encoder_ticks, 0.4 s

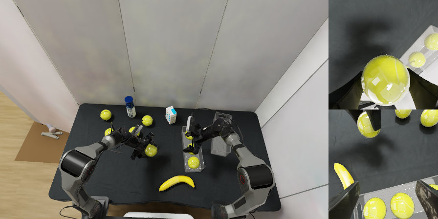R joints 11 97 -66 40 61 -87, 306 -119 167, 0 60 -80, 98 -15 -11, 84. L joints -23 102 -54 -52 42 -27, 280 63 105, 3 -59 -81, 67 -59 45, 64. Camera -91 0 1060, 55 0 -83, 4 -100 2
2176,3146,1298,2502,2744,1063,84,1785,3203,1434,1459,2522,1742,64

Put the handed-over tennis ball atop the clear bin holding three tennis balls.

2185,3180,1295,2718,2791,1063,85,1818,3107,1504,1220,2515,1981,49
